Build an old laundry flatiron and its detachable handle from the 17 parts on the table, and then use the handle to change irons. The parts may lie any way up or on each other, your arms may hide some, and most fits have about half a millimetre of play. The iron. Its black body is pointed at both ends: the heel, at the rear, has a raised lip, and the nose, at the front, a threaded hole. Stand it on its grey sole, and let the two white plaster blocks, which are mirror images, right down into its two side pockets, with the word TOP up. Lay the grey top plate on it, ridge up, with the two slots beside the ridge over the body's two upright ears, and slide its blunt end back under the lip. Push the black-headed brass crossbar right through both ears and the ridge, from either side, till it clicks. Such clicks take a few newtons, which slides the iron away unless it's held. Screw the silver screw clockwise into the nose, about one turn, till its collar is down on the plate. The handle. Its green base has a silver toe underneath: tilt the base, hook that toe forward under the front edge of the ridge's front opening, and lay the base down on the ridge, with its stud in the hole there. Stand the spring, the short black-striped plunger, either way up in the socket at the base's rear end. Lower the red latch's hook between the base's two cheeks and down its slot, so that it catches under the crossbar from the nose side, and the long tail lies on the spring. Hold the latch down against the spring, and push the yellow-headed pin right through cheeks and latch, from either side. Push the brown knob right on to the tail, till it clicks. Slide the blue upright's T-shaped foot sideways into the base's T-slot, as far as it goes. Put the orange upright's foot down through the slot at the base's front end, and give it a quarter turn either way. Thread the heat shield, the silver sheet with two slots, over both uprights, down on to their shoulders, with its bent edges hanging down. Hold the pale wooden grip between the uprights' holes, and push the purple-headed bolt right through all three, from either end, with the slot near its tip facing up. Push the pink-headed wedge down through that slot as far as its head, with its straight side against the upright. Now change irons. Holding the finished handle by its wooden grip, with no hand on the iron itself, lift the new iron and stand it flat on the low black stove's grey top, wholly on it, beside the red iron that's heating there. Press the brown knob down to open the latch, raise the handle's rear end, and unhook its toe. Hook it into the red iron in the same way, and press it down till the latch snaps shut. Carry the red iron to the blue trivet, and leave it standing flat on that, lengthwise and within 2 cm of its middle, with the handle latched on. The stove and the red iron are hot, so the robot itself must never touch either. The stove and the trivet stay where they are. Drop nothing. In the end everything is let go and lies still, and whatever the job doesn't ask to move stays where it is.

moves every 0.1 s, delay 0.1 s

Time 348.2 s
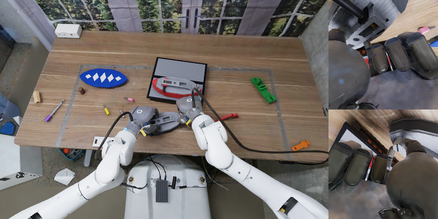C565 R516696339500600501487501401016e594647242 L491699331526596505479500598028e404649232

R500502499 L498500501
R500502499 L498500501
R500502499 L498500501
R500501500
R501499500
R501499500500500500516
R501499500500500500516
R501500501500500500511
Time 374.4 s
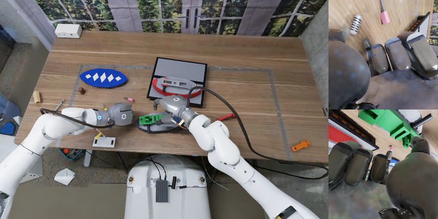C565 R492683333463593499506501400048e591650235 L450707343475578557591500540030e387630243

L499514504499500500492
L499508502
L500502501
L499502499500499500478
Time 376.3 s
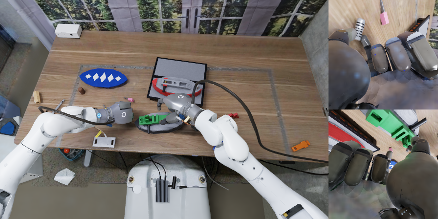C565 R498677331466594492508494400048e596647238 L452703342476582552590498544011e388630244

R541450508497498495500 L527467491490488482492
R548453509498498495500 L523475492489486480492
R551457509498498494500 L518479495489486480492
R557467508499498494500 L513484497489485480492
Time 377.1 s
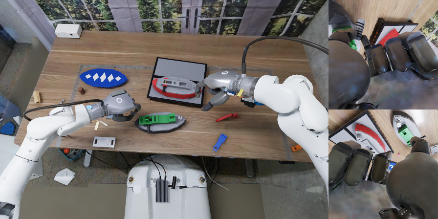C565 R537652332480596481517484403047e614627240 L468686336515597519557476578011e391637235

R563519504501499497500 L509491497488486479492
R555532505502499499495 L507493497488485479492
R548541509504500500500 L507493496488485479492
R537552510505500501500 L506495496488486479492e510509478
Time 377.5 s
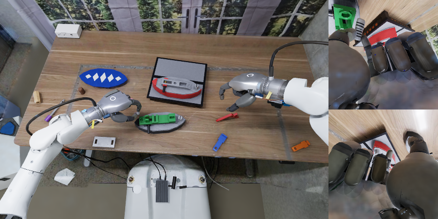C565 R559660335484598484520488403039e617624232 L471682335541591508532477592011e395642227

R528556511505500502500 L506495496488487479492e511509479
R520554509504500503500 L504497497488486479492
R516550508504500502500 L503498498487486478492
R511537508503500502500 L502501498489488480492
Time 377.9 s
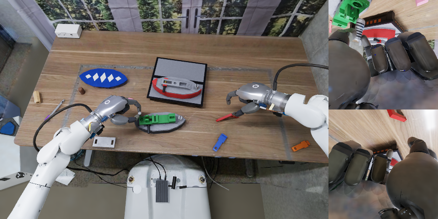C565 R570681339483598493521497402038e615629230 L473680333566575504508488599011e400646218

R507527506502500502500 L501504499490489483492
R503513504e499500504 L501510499494492489492
R500504501e502498502 L501515500498496495492
L501510500
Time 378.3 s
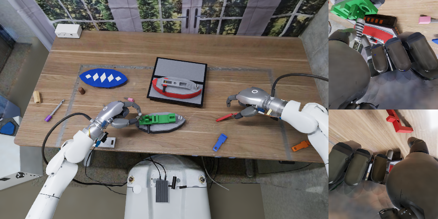C565 R573690341481598496521500402038e613631232 L474683333579562506493499600011e406649212

L501502501
L501496502
L501496502
L501497502
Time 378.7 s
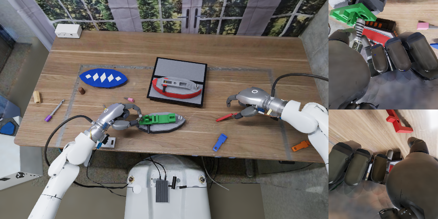C565 R573690341481598496521500402038e613631232 L474685332579561506493500600011e407650212

L501498501
hold
hold
hold
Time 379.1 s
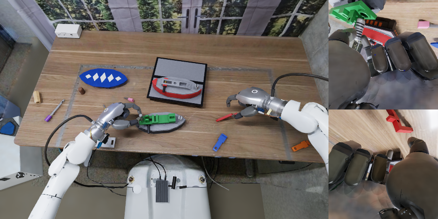C565 R573690341481598496521500402038e613631232 L474685333579561506493500600011e407650212

hold
L500502499502500500492
L500503499505499501492
L499506498505499501492
L499506497504499500492
L499507498
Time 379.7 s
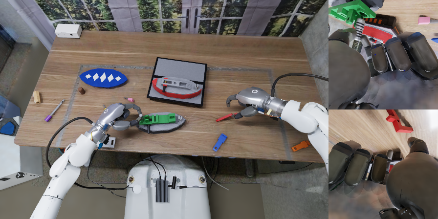C565 R573690341481598496521500402038e613631232 L474685333579561511492493599011e408650212

L500506498
L500505499
L500505499
L500505500
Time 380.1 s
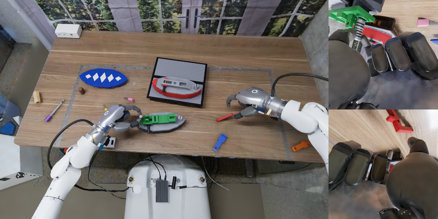C565 R573690341481598496521500402038e613631232 L474687332579561512491492599011e408651212

L500505500
L500505500
L500505501
L500503501
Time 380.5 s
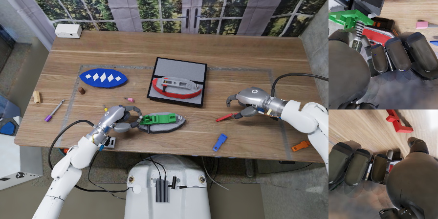C565 R573690341481598496521500402038e613631232 L474688332579561512491492599011e408651212

hold
hold
hold
L500500500500500500518
L500500500500500500518
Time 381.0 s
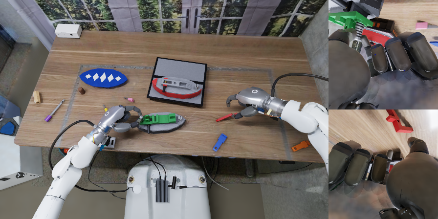C565 R573690341481598496521500402038e613631232 L474689333579561512491492599011e408651213

L500500500500500500511
hold
hold
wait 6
L500500500500500500476
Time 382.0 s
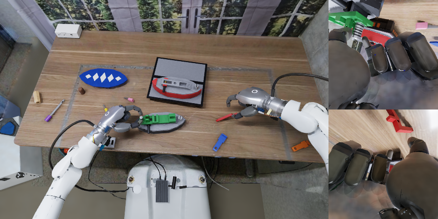C565 R573690341481598496521500402038e613631232 L474689333579561512491492599023e409651213

L500500500500500500476
L500500500500500500492
L500500500500500500492
L500500500500500500492
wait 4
L500501500499498501492
L500501500499497502492
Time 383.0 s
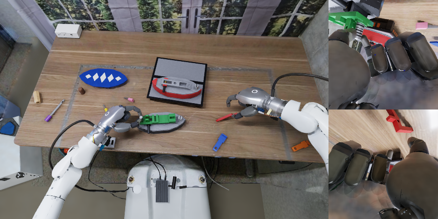C565 R573690341481598496521500402038e613631232 L474689333578561512491492599011e409651213

L500502499499499501492
L500503500499502501492
L500503500
L500502500
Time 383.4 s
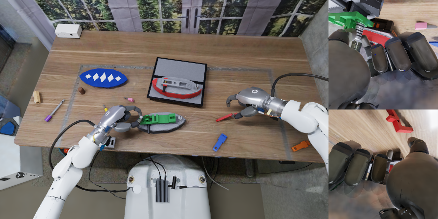C565 R573690341481598496521500402038e613631232 L474689333578562512491492599011e409651212

L500502499
L500502499
L500502499
L500502499
hold
